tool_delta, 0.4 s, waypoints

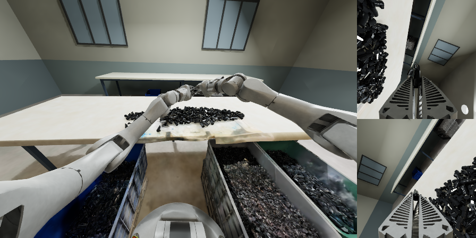R 140 207 760, -35 33 87, 57 82 -8, 14. L 123 215 780, 55 7 83, -29 -92 27, 24. Base. Camera 463, 1 52 85, 100 -3 0

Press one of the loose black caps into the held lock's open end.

R502501503500500500486 L496500501500499500476 B500500500
